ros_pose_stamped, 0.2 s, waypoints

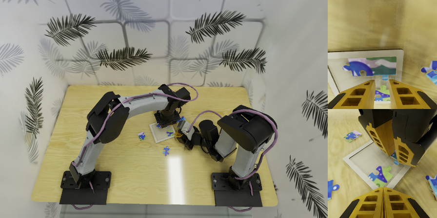R 206 -72 15, 37 80 -47, 91 -42 -1, 0. L 253 -24 27, 0 0 -100, 36 -93 0, 17. Camera -123 -16 866, 48 1 -88, 1 -100 0
right_pose: {position: {x: 0.2063, y: -0.0717, z: 0.0155}, orientation: {x: -0.725, y: -0.459, z: -0.430, w: 0.279}}
right_gripper: {position: 0.0000}
left_pose: {position: {x: 0.2529, y: -0.0240, z: 0.0266}, orientation: {x: -0.983, y: -0.183, z: 0.002, w: 0.001}}
left_gripper: {position: 0.0170}

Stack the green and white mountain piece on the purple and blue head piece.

right_pose: {position: {x: 0.1955, y: -0.0803, z: -0.0022}, orientation: {x: -0.748, y: -0.463, z: -0.392, w: 0.269}}
left_pose: {position: {x: 0.2502, y: -0.0265, z: 0.0193}, orientation: {x: -0.982, y: -0.187, z: 0.004, w: 0.002}}
left_gripper: {position: 0.0181}
